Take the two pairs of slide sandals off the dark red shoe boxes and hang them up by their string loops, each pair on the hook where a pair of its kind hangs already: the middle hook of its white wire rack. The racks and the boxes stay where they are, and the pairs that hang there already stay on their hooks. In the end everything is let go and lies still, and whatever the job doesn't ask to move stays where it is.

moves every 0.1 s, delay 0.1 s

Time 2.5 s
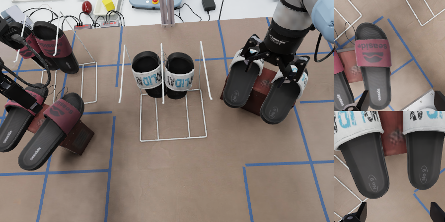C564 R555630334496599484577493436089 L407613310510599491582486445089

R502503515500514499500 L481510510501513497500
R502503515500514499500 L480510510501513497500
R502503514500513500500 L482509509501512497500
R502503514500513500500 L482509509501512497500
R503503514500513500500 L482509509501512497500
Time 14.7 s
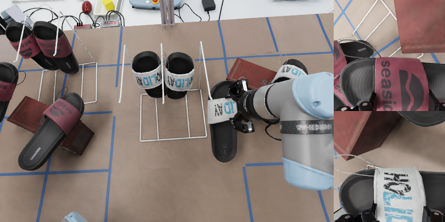C564 R533651322473589537510541409060 L350637340507587549449546427066

R488504481511493497490 L500503503514501499490
R488504481511492496490 L500503503514501499490
R489503482511493496490 L500503503513501498490
R488503482510493496490 L501503503513501498490
R486502483510493495490 L501504503513501498490
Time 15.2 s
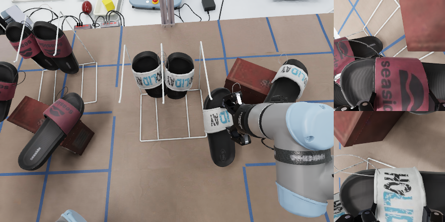C564 R530653316473585545519550415060 L350638341509579561449556435066

R485502483510493495490 L501504503514501497490
R484501483510493494490 L501505503514501497490
R485501485510493494490 L501504503513501497490
R484500486509493494490 L501504503513500497490
R483499487509493494490 L501504503513500497490
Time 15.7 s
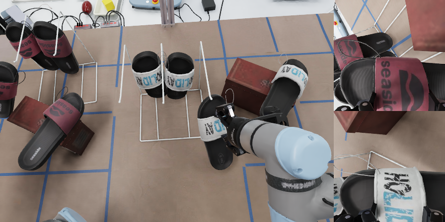C564 R526654311474582550526556422060 L351639342512570571450566443066

R482499487509493493490 L501504503513500497490
R481499487509493493490 L501504503513500496490
R481499488509494493490 L501503503513500496490
R481499489509494493490 L501503503513500496490
R480498489510495493490 L501503502513500496490
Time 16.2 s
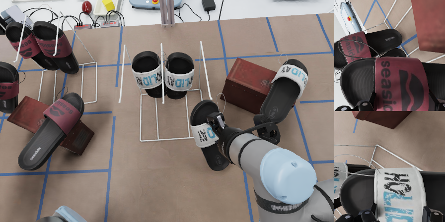C564 R520654307476579557537562430060 L351641343514558580453575454066

R479498490510495493490 L501503502513500495490
R479497490510495493490 L501503502513500495490
R479497491509495493490 L501503503512500495490
R479497491510495493490 L502503503512500494490
R479496492511496494490 L502503503512500493490
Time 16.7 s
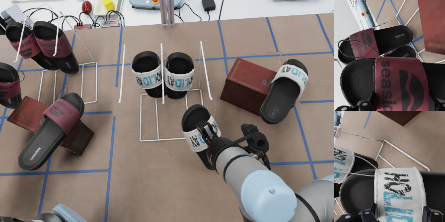C564 R514653304478575563545565439060 L351642344516546587457583465066

R478496492513496494490 L503503503513500492490
R478496492513496494490 L503502503513500491490
R481496494511497496490 L503502502511500493490
R481496494512497496490 L504501502509500491490
R481495495513498496490 L505501502508500490490
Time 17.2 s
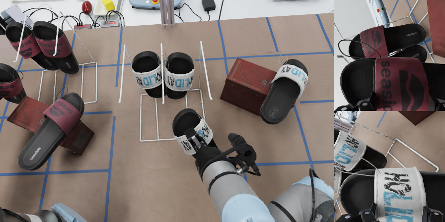C564 R507652301479568571552569449060 L352642345519533592464590476066

R479495495514498496490 L506501503508500488490
R479495495514498496490 L506501503508500487490
R478494496515498496490 L507500503505500486490
R478493497515498497490 L507500502503500485490
R478493498515498497490 L508499502501501485490
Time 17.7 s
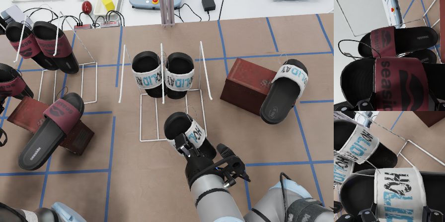C564 R502652300480559578555573459060 L353643346522523595474595483066

R479493499514498497490 L508499502499501486490
R481493500512499498490 L507499502499501488490
R483494501510499498490 L507499502498501490490
R485494503509500498490 L506500501498500491490
R486494504507500498490 L505500501498500493490
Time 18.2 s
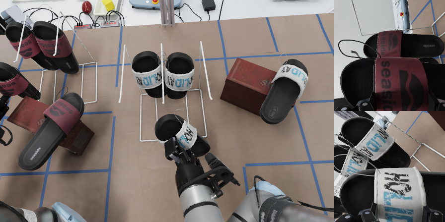C564 R496650299480548585558576471060 L355642346526520595488598483066

R487495504506500498490 L505500501498500494490
R488495504505500498490 L505501501499500495490
R489495504505500499490 L505500501499501495490
R490496504504500499490 L504500500499501496490
R491496504504500499490 L504500500499501496490
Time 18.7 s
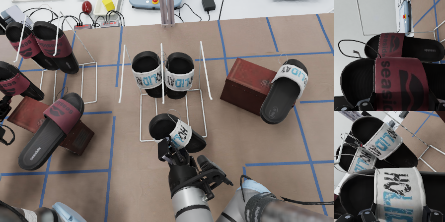C564 R492649300481543588560576476060 L357642346527519594495598481066

R492496504504500499490 L503501500499500496490
R493497503503500499490 L503500500499500497490
R494497503503500499490 L503500501
R494497503 L503500501499500498490
R495497503 L503500501
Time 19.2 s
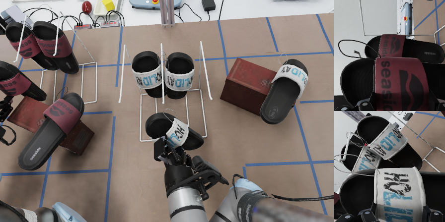C564 R490648301481540590561576479060 L358643346528519594499598480066

R495497502502500500490 L502500501499500498490
R496497502 L502500500
R496497502502500499490
R496497502 L502500500499500498490
R496498502503500499490
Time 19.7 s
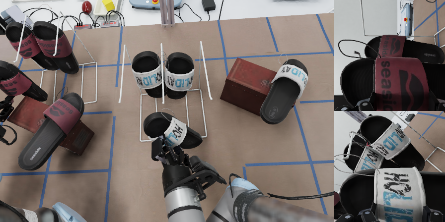C564 R488648301482538590561576480060 L358643346528519594501598479066

R495498502
R495498502 L502500500500501498490
R495497502
R496497502502500500490
R496497502 L501500500500500499490
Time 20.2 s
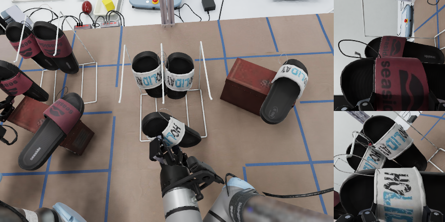C564 R487647301482537591562576482060 L359643346529520594503598479066

R497498502
R498498502
R499499501
hold
hold
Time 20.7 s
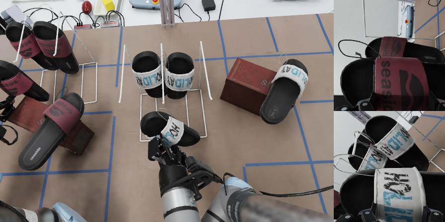C564 R486647302482536592562577483060 L359643346529519594504598479066

hold
R499500506 L500502503498499499490
R498500512501501500490 L500503506496499498490
R498501518501502500490 L500504508495498497490
R499501516 L500503507496498497490
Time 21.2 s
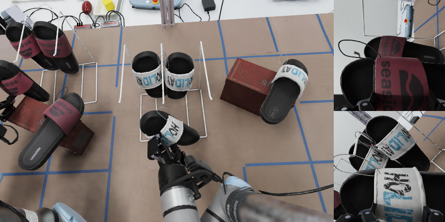C564 R486647302482535592562577483060 L359643347529520594504597478066

R499501518 L501502509494497496490
R499501519501503501490 L502502511492496495490
R498501521500503501490 L503502513490496494490
R498501521500503501490 L503502513490496493490
R498501522500503501490 L504502513490495492490
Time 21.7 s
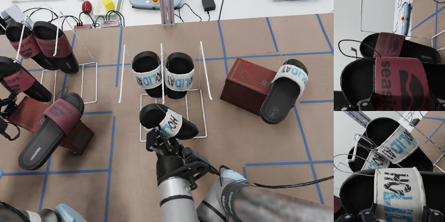C564 R485647308484534593561577482060 L359644350527525593509596472066

R498502523500503501490 L504502512490495492490
R498502524500503501490 L505502512490494491490
R498502522500503502490 L505501511491495492490
R499502522500503502490 L505501512491494491490
R499502521499503502490 L506501512492494491490
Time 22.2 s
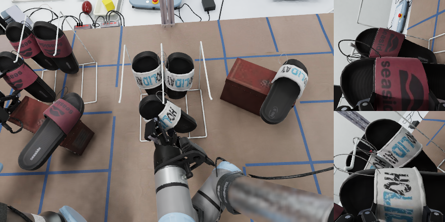C564 R484647315486533593559578481060 L360645354524533591520590462066

R499502521499503502490 L506501511492494491490
R499502520 L506501511493495491490
R499501518 L505501509494496492490
R499501516 L505501510495496493490
R499501515499501501490 L504500509495496493490
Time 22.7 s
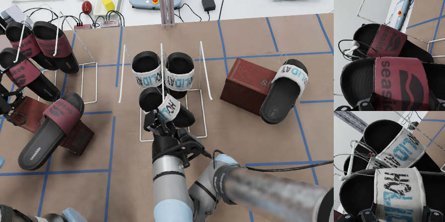C564 R484647321488534593557579479060 L362646357522538590530585456066

R499501513 L504500510496496494490
R499501512499502501490 L504500509496497494490
R499501511 L504500509497497494490
R499501511 L504500508497497495490
R500501510 L503501507498498495490
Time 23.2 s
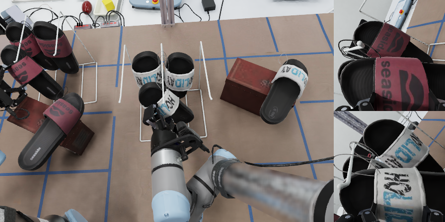C564 R483647325489534593556579478060 L363646360522540589537581454066

R500501509499501501490 L503501506498498496490
R500502508 L502501506498498496490
R500502507 L502501505498498497490
R501502506 L502501504498499497490
R502502505 L502501503498499497490
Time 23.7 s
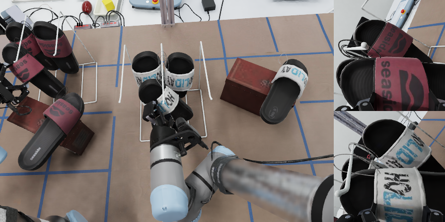C564 R483647327489534593556580477060 L364646362521541589542578454066

R502501504 L502501502
R503501504 L502501502
R503501504499501501490 L502500501
R503501504 L502500501499500499490
R503501503 L502501501
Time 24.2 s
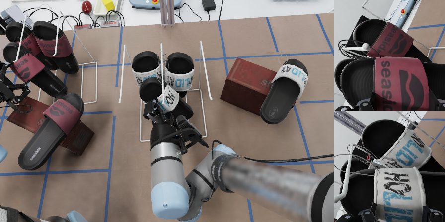C564 R483647329490535593555580477060 L364646363521542588544577453066

R502502502 L502501501
R502502502 L502502500499500498490
R501503501 L502502500
R501504501 L502503500
R500504501499500500490 L502504500499500498490
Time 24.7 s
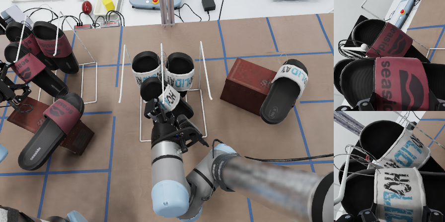C564 R484648329490535593555580476060 L365647363522543588545576452066

R500504501 L502504500
R500503501 L501503500
R501503500 L501502499
R501502500
hold
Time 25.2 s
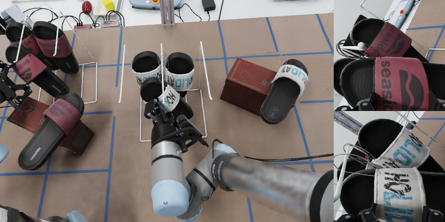C564 R484649329490535593555580475060 L365648363522543587546575452066

hold
hold
hold
hold
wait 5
R500499500500500501530 L500499500500500500523
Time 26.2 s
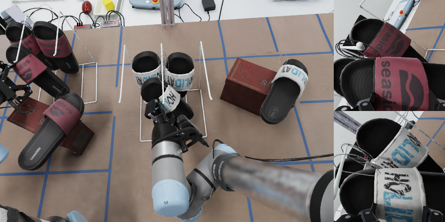C564 R484649329490536593555580475060 L365648363523543587546574451066

R500499500500500501530 L500499500500500500523
R500499499500500501530 L500499500500500500523
R500499499500501500530 L499499499500500500523
R500497493500500500526 L498497494500500500523
R501495488500500500508 L497495489500500500509
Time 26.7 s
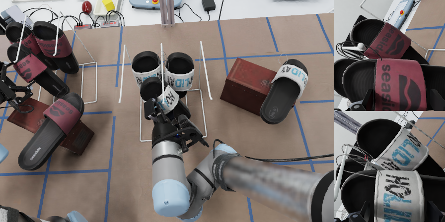C564 R484649329490536593554580475085 L365647363523543587546575452085

R501494483 L496493484
R501494481 L496492482
R505497480499499497500 L500492483497498498500
R508499481499498494500 L505492484495496496500
R512502481498497491500 L510491485492494494500
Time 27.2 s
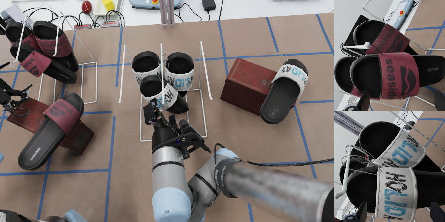C564 R485647325490536593554580475089 L364645358522543587546574451089

R514504481498496489500 L512492485491493493500
R513504483498496490500 L513493487491493493500
R515504485497495489500 L513494487491493493500
R517504487497494489500 L513495488491492493500
R519504489496494488500 L513495488490492492500
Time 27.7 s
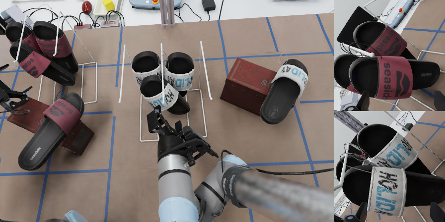C564 R489648320490539592563574476089 L367642354520549585554567449089

R521504490496494488500 L514495489490491492500
R517503492496495490500 L511496491491493493500
R518503493496495490500 L511497492491492493500
R519502495496494491500 L510498492491492493500
R521502496495494490500 L510498492491492493500
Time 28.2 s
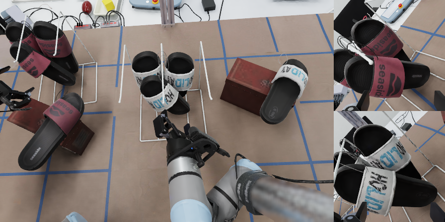C564 R494648317489543590572565477089 L371641351517556581563557448089

R523502497495493490500 L510497492491491493500
R520502497496494491500 L509498493492492494500
R521502498496494491500 L509498493492492494500
R521502499496494491500 L508498494492492494500
R522502500495494490500 L509498494492491493500
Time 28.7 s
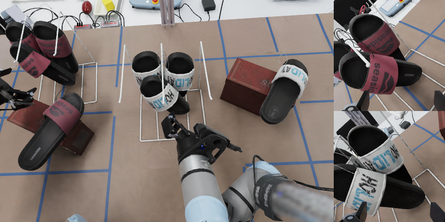C564 R501649316488548587579557479089 L374640349514562577572548449089

R523502501495494490500 L509498494491491493500
R521502501495494491500 L508498494492491494500
R522501502495494491500 L508499494492491494500
R522501502495493492500 L508499494492491494500
R523501502495493491500 L508499494492491494500
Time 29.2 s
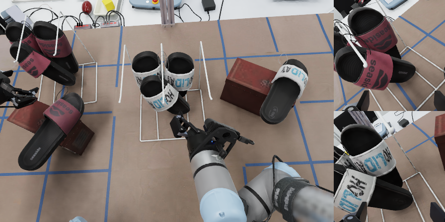C564 R507649316488553584585549481089 L376640347512567573578539452089

R524501503495493491500 L508499494492490494500
R522501503495493492500 L507499494492491494500
R522501503495493492500 L507499494492491494500
R522501503494493492500 L508499494492490494500
R523500504494493492500 L508499494492490494500
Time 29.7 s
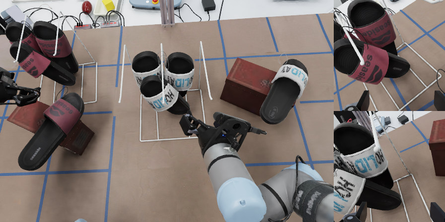C564 R514649317487558580591540486089 L378639345509573568586529458089

R524500504494492492500 L508499494492489495500
R523500504495493492500 L508499495493490495500
R523500504495492492500 L508499495493490495500
R523500504495492492500 L508499495493490495500
R523500505495492492500 L508500495493489495500
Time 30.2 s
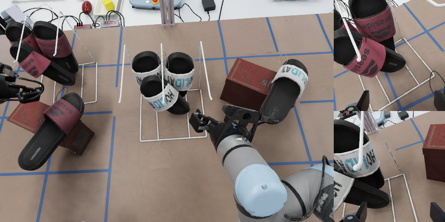C564 R521648319486564576594532491089 L380639343506577563591521465089

R523500505494492492500 L507500494493489495500
R523500505494492493500 L507500494493489496500
R523500505494492493500 L507500494493489496500
R523498506495492493500 L508500494493489496500
R523498507495492493500 L508500494493489496500
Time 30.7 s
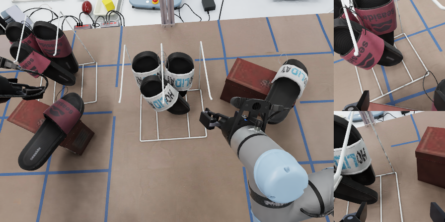C564 R527648320485569571597524496089 L382639342504581558595515473089

R523498507495491493500 L508500494493489496500
R522498507495492494500 L508500495493489496500
R522497508494491494500 L508500495493489496500
R522497508494491494500 L508501495493489497500
R522496509494491494500 L508501494493488497500
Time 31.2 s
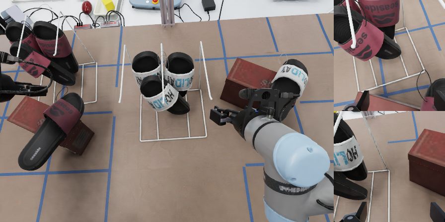C564 R535648322484574565598517505089 L385639340501585552598509485089

R522496509494491494500 L508501494493488497500
R522496509494491494500 L508501494494488497500
R522496509494491495500 L508501494494488497500
R522495509494491495500 L508501494494488497500
R522495510494491495500 L508501494494488498500
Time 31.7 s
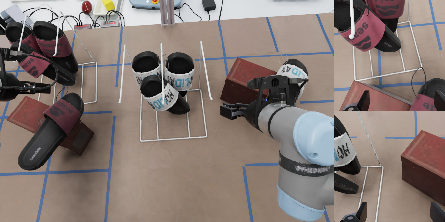C564 R541647325483579559599511513089 L387639338497589546600505497089

R522495510494491495500 L508501494494488498500
R522495510494491495500 L508502495494488498500
R522495510494491495500 L508502495494488498500
R522495510494491495500 L508502495494488498500
R521495510494491496500 L508502494494488498500
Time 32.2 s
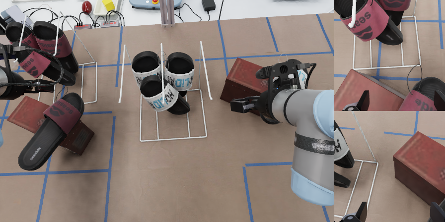C564 R548645328482583553597507521089 L389639336494592540600503509089

R521495510494491496500 L508502494494487498500
R521496510494490496500 L508502494494487499500
R517497508495493497500 L506502496495490499500
R517497508495492497500 L506502496496490499500
R517497509495492497500 L506502496496490499500
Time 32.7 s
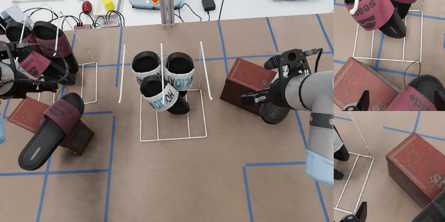C564 R554643331482587546595504530089 L391640334491594533598502521089

R519496510495491497500 L507502495495489499500
R520496510494491497500 L507502494495489500500
R521496511494491497500 L508502494495488500500
R521496511494490497500 L508502494495488500500
R521496511494490497500 L508502494495487500500
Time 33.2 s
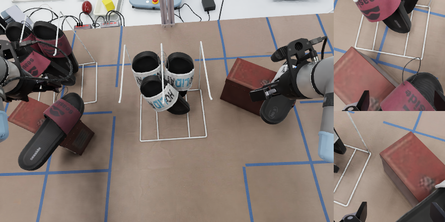C564 R559642333481589540593503537089 L393640333489595528595502531089

R522496511494490497500 L508502494495487500500
R522496511494490497500 L508502494495487500500
R522496510494490497500 L508502494495487500500
R522496510494490498500 L508502494495487501500
R522497510494490498500 L508502494495487501500
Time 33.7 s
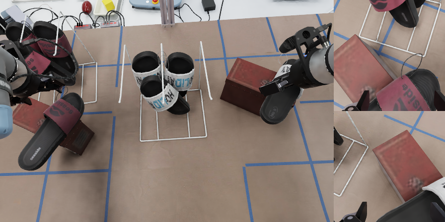C564 R566641337480593532588503547089 L396640331485597521589504544089

R522497511494489498500 L508502494495487501500
R522497511493489498500 L508502494495487501500
R521497511494489498500 L508502495496487501500
R521498511493490499500 L508502495496487502500
R521498510494490499500 L509502494496487502500
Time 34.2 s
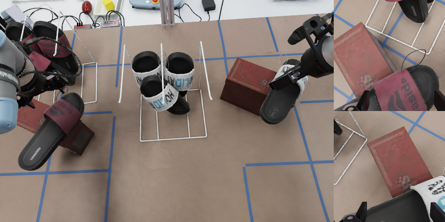C564 R573639340479595524583504556089 L398641329482597514583507556089

R522499510493489499500 L509502494496486502500
R522499510493489499500 L509502494496486502500
R521499510494490499500 L508502494496487502500
R521500510494490500500 L508502494496487502500
R520501509494490500500 L507502495496488503500
